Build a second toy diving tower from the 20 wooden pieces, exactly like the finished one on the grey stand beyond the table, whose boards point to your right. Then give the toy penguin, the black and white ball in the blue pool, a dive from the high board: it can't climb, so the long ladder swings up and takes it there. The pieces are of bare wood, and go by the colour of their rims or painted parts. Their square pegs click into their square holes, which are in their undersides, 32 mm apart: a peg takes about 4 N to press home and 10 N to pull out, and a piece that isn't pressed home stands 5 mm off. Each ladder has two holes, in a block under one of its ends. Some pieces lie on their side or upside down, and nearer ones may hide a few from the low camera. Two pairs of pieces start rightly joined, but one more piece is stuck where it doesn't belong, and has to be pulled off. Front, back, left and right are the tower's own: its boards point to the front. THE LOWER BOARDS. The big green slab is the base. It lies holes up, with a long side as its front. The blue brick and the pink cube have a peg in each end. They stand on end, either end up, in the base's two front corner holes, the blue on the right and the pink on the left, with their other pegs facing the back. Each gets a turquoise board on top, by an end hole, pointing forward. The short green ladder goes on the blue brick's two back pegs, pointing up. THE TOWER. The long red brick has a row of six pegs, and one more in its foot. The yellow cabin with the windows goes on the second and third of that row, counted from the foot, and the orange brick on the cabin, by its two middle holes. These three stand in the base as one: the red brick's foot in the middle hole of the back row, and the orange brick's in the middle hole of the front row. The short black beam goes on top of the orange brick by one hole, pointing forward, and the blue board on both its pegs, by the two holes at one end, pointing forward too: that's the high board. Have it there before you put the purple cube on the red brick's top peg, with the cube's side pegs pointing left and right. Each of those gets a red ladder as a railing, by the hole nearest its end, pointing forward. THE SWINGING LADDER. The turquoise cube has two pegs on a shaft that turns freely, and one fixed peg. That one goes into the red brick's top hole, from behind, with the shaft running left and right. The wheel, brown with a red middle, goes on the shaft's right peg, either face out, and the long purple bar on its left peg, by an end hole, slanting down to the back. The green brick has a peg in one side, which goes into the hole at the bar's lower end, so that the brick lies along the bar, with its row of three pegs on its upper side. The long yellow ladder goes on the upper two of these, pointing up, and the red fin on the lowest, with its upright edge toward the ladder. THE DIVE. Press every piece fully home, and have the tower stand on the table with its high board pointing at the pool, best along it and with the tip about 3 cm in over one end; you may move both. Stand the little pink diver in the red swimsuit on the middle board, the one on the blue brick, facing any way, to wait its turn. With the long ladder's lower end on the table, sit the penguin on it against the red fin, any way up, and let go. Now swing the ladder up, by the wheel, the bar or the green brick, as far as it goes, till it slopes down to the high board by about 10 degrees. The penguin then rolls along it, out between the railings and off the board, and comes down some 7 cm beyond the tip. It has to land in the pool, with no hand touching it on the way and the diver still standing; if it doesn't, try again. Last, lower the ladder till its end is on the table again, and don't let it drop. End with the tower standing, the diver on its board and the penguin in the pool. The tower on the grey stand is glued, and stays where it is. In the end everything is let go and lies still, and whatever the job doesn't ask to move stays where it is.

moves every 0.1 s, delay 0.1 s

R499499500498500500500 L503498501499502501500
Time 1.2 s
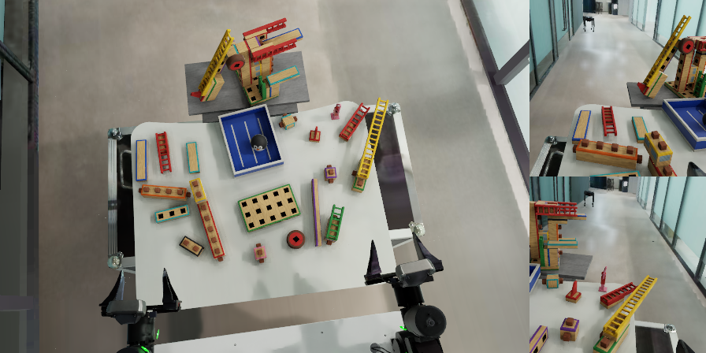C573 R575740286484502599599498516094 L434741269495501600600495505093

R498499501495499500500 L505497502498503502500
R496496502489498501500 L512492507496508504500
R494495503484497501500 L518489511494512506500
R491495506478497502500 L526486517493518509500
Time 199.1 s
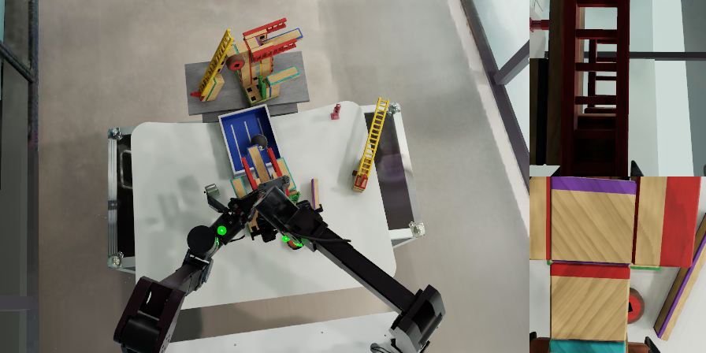C573 R513754299491596527595500531058 L502751316570501571500400501031

R493500501501506501490 L499500501500506501490
R493500501501506501490 L498500501500506500490
R494500501500506501490 L499500501500505500490
R494499502500505501490 L499500501500505500490
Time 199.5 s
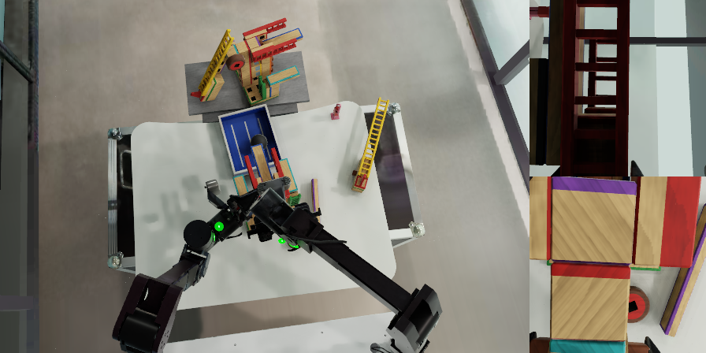C573 R511754298493596528597500524058 L502751317575501566501400501031

R495499502501503501490 L498500501500503500490
R495500502 L498500501500502500490
R496500503 L498500501
R496500503 L498500501
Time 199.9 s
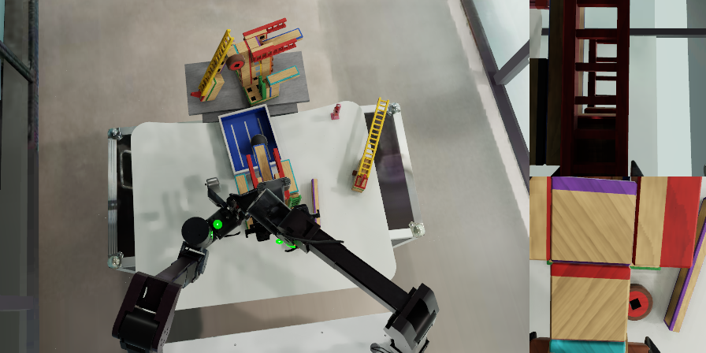C573 R511754298494596527598500521058 L502751317577501563500400501031

R496500503 L498500501
R497500503 L498500501
R497500503 L498500501
R497499503
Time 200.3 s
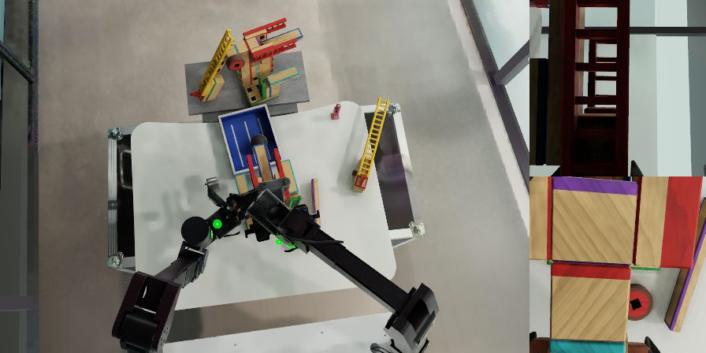C573 R511754298494596528598500521058 L502751317578501563500400501031

R497499503
R498500503
R498500502
R498500502
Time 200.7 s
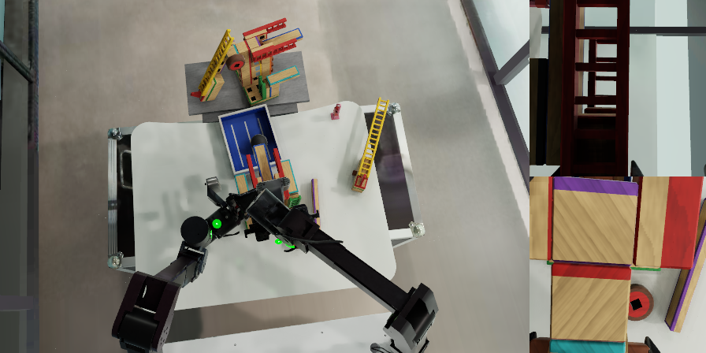C573 R511754298494596528598500522058 L502751317578501563500400501031

R498500502
R498500502
hold
hold
R499500501500501501523 L500500500500500500514
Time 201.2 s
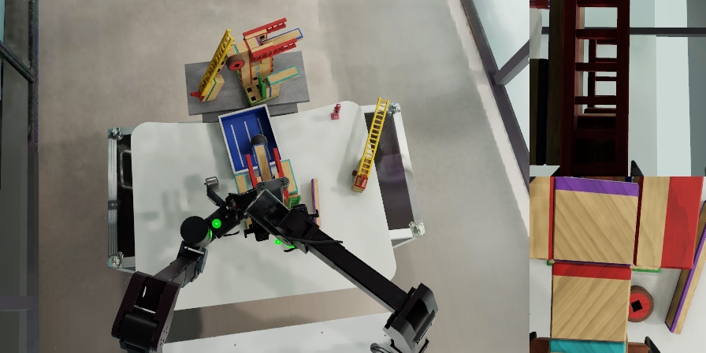C573 R510754298494596528598500522058 L502751317578501563500400501031

R499500501500501501523 L500500500500500500512
R499500499499501501517 L501500499500500500509
R500498498 L506501495500504501500
R500499498 L507501494500504501500
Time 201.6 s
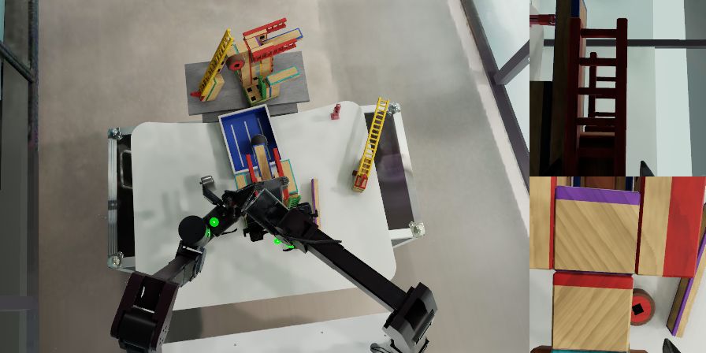C573 R510754299494596529598500521079 L499751319575501566500400500041

R500499497 L505501495499503501500
R500499498 L503501497
R501493497500499500500 L497501494
R502487495 L492500491500501499500
